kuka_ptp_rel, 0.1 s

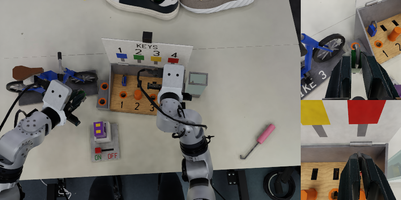R joints -47 -14 0 -7 76 70 -76, 398 -111 119, 82 -10 -57, -12 -99 -1, 4. L joints -40 62 -7 -17 -73 67 -2, 346 135 146, 68 -46 -57, -56 -83 0, 12. Camera 133 -46 835, 27 -1 -96, -3 -100 0

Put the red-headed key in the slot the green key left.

R: PTP_REL {A1 0.65, A2 -0.02, A3 0.35, A4 -0.39, A5 -0.60, A6 -0.33, A7 0.70}
R: GRIP(0.0)
L: GRIP(0.0)
